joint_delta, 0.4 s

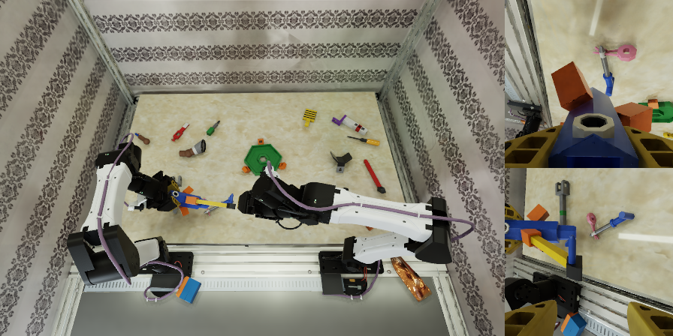R joints 73 70 62 -41 8 73, 117 11 226, 31 59 -75, 6 -80 -60, 48. L joints 14 69 55 -83 34 -90, 168 245 168, 1 -56 -83, 97 19 -12, 38. Camera -173 -11 966, 49 2 -87, 0 -100 -2

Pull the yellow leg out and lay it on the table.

R509513523513497510501 L500500500500500500462
